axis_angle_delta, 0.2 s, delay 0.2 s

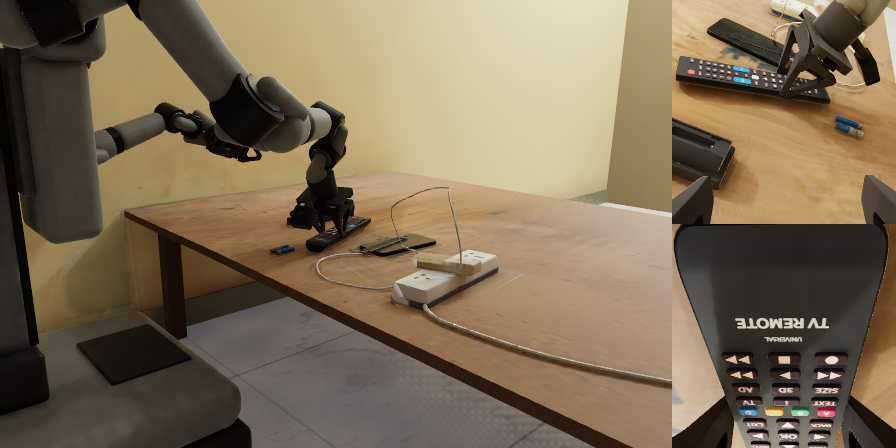R 477 -122 28, 33 12 -94, -37 93 -1, 46. L 452 165 166, 16 -96 -24, -91 -24 33, 63. Camera -258 -1025 341, 62 75 -25, 77 -64 0

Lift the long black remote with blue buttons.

right position: -0.3 0.2 -0.3; rotation: 0.62 0.78 -0.11 0.5; gripper: 0.1
left position: 0.0 0.0 0.0; rotation: -0.82 -0.36 -0.43 0.1; gripper: 6.4
